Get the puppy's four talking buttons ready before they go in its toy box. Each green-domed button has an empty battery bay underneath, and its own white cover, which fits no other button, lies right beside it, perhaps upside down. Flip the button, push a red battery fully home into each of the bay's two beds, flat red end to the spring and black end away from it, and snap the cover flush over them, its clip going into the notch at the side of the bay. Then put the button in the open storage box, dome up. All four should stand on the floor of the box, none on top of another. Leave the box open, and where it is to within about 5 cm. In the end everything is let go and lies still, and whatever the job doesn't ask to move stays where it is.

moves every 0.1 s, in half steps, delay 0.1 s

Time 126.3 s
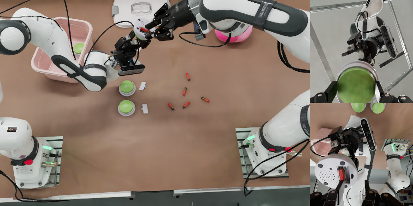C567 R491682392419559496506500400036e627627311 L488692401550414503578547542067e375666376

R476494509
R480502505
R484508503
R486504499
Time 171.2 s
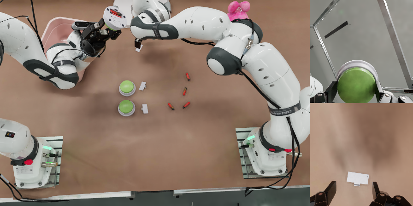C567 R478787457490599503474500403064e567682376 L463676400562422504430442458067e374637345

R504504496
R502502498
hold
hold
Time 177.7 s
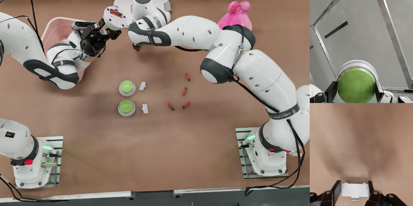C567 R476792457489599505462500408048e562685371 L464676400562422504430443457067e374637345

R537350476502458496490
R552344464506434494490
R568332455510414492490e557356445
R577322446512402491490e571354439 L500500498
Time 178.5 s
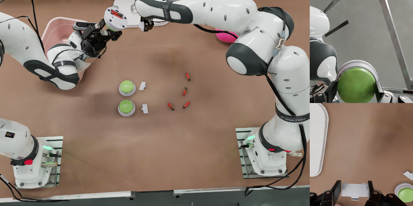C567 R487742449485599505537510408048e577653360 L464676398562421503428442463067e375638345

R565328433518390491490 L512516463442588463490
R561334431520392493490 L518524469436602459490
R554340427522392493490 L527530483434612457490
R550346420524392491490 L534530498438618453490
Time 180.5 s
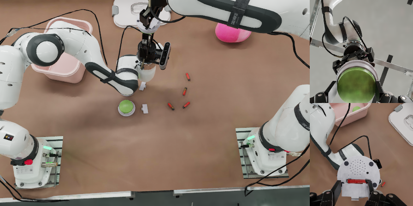C567 R496676397479597508558506581048e612628330 L493682400507400501523502597067e397687379

R491492520506504498490 L489512512
R493488520508504498490 L489510514
R493488520506504498490 L491506512
R493488520506504498490 L494502508
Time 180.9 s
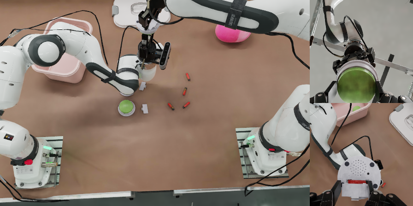C567 R495677398479597509558505581048e611628330 L493684401505400500524501597067e396690380

R491488516506504500490
R489490514 L500496496
R490492510 L500496494
R492496506 L500498494
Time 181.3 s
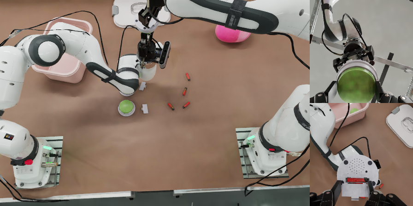C567 R495675399479597512559503581048e611628330 L492684402504400500524501597067e396691380

R494500504 L500500494
L500500496
L500500496
L500500496
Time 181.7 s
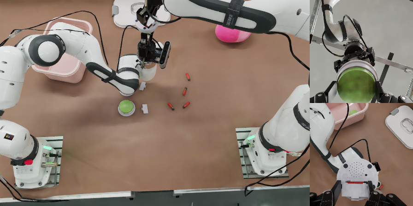C567 R494675400479597512560503580048e610628331 L492684402504400500524501597067e396691380

R504500496 L500500496
R504498496 L500500496
R504498496 L500500496
R504498496 L500500496
R504500496
R504500496
R506500496 L500496496
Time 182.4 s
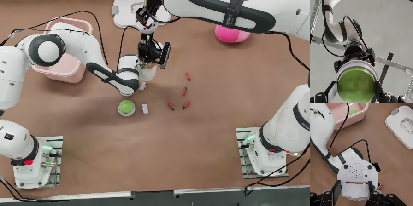C567 R493675400479597512560503580048e610628331 L492684402504400501524502597067e396691380

R506500498 L500496498
R506500498 L500494498
R504500498 L500496498
R504498498
R504498498
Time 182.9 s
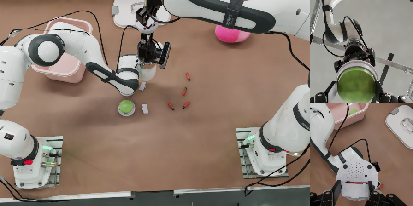C567 R494675400479597512560503580048e610628331 L492684402504400500525501597067e396691380

hold
hold
hold
hold
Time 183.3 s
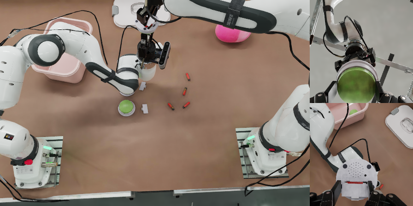C567 R494675400479597512560503580048e610628331 L492684402505400500525501597067e396690380

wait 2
R502506500
R502508502502500502490
R502508502
R502510502504500502490
R500510502506500504490
R498510502504500504490
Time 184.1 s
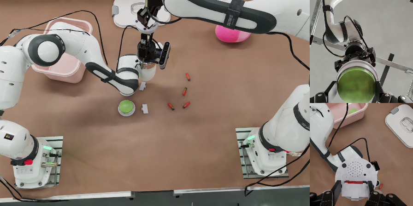C567 R494676400480597512560502580048e610628331 L492684402505400500524501597067e396690380

R496510502
R496510502
R494510502
R494512502
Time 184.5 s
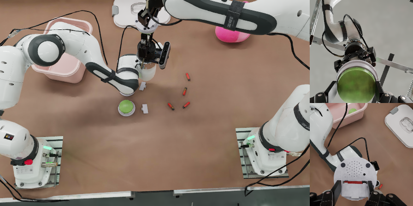C567 R495677400480597513560502580048e611628330 L492684402505400500524501597067e396690380

R494512502
R494512502
R494510502
R496508502
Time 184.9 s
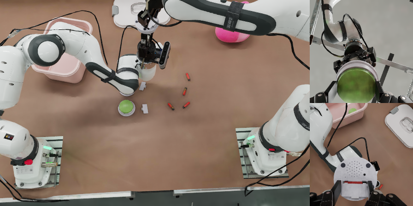C567 R495678400480597513560502580048e611628330 L492684402504400500524501597067e396690380

R496506502
R496506502
R496506500
R498506500
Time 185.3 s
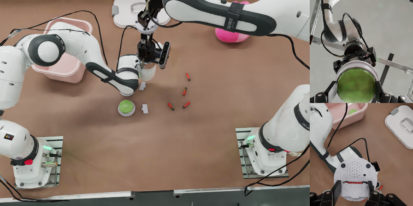C567 R494678400479597513560502580048e611628330 L492684402505400500524501597067e396690380

R498506500
R498504500
R498504500
R498504500
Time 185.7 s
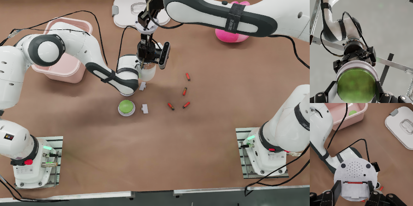C567 R494678400478597514560502580048e612627330 L492684402505400500524501597067e396690380

R498504500
R498504500
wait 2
L498498504
R498496502 L498498504
R500496502500500500517 L498498504
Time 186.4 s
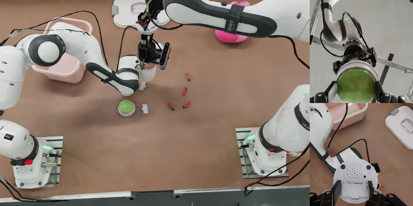C567 R494679400478597514560502580048e612627330 L492684401505400500524501597067e396690380

R500496502500500500517 L498498504
R500496502500500500517 L498498504
R500496502500500500512 L498498504
R500488502
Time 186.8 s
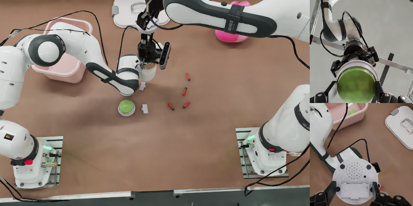C567 R494679400478597514560502580064e612627330 L492684401504400500524501597067e396690380

R500478502
R502464502
R504452500
R510462506496500496500
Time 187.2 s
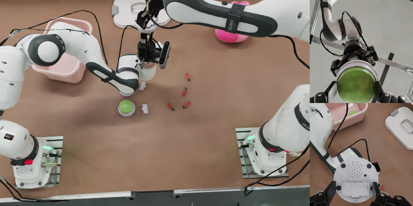C567 R494677400478596514560502580065e612627330 L492684402504400500524501597067e396690380

R515474511494500492500
R529494525487500483500
R534508538481498477500
R530512541481496477500
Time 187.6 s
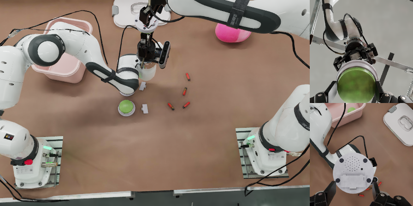C567 R498674400483598511561502579065e611628331 L492684402504400500524501597067e396690380

R518510541483494481500
R503508526486494489500
R493506512490494496500
R490504502492494502500
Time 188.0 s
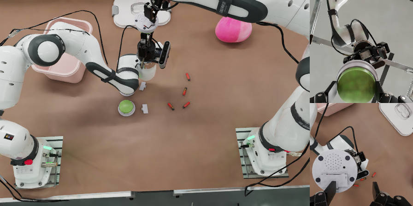C567 R503678406493600506561499579065e605629335 L492684402504400500524501597067e396690380

R492506496494494502500
R494506494494494504500
R494510494494494504500
R492514494494494504500
R492518496494494504500
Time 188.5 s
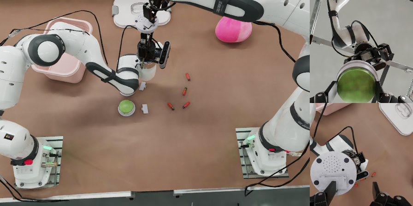C567 R502679406494600505561499579065e604630336 L492684402504400500524501597067e396690380

R492522496494494504500
R490522496494494504500
R490524496494494506500
R488526497496494506500
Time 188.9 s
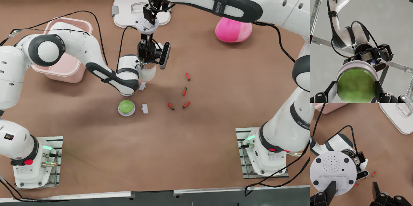C567 R503680406495600505561499579065e604630336 L492684402504400501524502597067e396691380

R488524497496494506500
R490522496496494506500 L500496500
R490520496496494506500 L500494498
R490520496496496506500 L500494498
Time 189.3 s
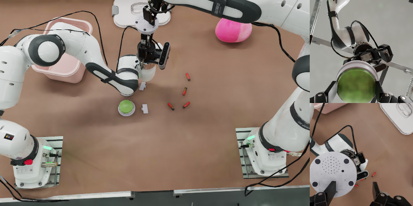C567 R502682407495600505561499579065e604630336 L492685402505400501524502597067e396691380

R492520494494496506500 L500494498
R492522494494496506500 L500494498
R492518494494496506500 L500494498
R492516494494496506500 L500494498
R494500494494496506500 L500494498
R494486494494496506500 L500494498
R494474492494496506500 L500494498
R496464492494496504500 L500496498
R485464475494496504500
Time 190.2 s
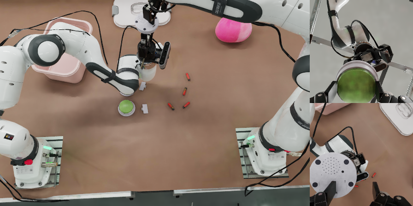C567 R502680407494600505561499579065e604630336 L492683402504400501524502597067e396691380

R474466461494496504500 L500506500
R464472448494496504500 L500510502
R459476442494496502500 L500512502
R468482454494498502500 L500510502
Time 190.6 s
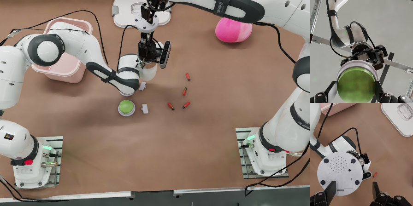C567 R500676403493600506560500580065e603630336 L492683402503400500524501597067e396690380

R477486473494498502500 L500508500
R487492487494500502500 L502506498
R492494496494500502500 L502504498
R492494496494500502500 L502502496
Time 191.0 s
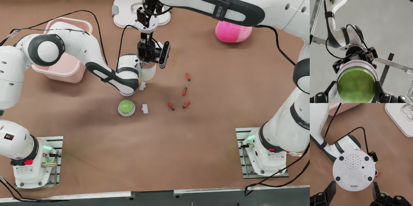C567 R497675399493600505560500580065e603630335 L492684402504400500524501597067e396690380

R492492496494498502500 L502502496
R492492496494498502500
R494494496
R496498500
hold
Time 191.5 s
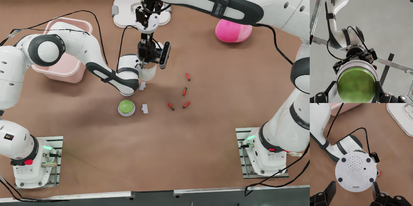C567 R496674398492600503560502580065e602630336 L492684402504400500524501597067e396690380

hold
hold
hold
hold
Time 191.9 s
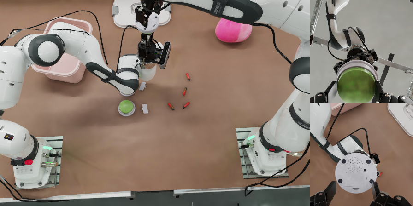C567 R496675399492600503560503580065e601631336 L492684402504400500524501597067e396690380

hold
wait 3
R510492498
R518482499
R536462500500500500467 L498500502
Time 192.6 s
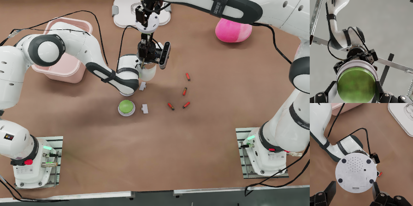C567 R496674399492600502559503581065e601631336 L492684402505400500524501597067e396690380

R552444499500498500467 L496500502498500502490
R550470492502484500468 L480504503497500518490
R543504486502468500483 L462510504496500532490
R533570474504440498500 L434516507497500556490
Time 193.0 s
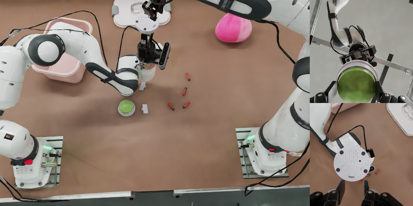C567 R502669399493600502555502583033e604630335 L492685402507400501525503597067e394689380

R530626465506416496500 L412514506498500576490
R528670457506396496500 L396508499500502592490
R531690445508386496500 L388504493499504600490
R537694440508380496500 L389504481501504602490
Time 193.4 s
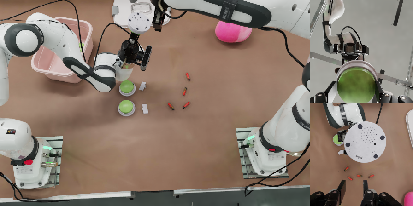C567 R504684397495600501515500599031e608629333 L482690407536407504522513597067e379674379

R539690438508378498500 L393506475501506602490
R543684438508376498500 L399510473501506602490
R543680442508376498500 L401510475499504600490
R543678444508376500500 L397512481499504598490
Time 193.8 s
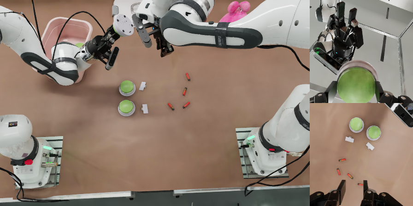C567 R506713389497600499452499588031e611628330 L466695407575434503516523596066e364645357

R541678446508374500500 L393512487499504596490
R539678448506374500500 L388516495499502594490
R534680450506374498500 L384518502500500590490
R530682451506374498500 L381524510500500588490
